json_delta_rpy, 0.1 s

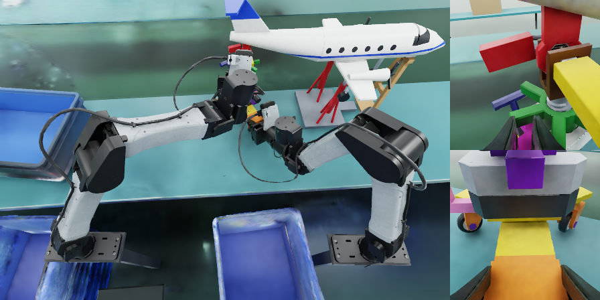R 413 -98 60, 84 47 -27, 48 -87 0, 50. L 456 -28 236, 99 -3 -13, -4 -100 -6, 14. Camera -85 -3 714, 49 1 -87, 1 -100 -1

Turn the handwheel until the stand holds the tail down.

{"right": {"position": {"x": 0.3, "y": -0.5, "z": 0.0}, "grip": 0.38}, "left": {"position": {"x": -3.7, "y": -0.8, "z": 1.9}, "rotation": {"roll": -0.1, "pitch": -0.3, "yaw": -2.9}, "grip": 0.28}}
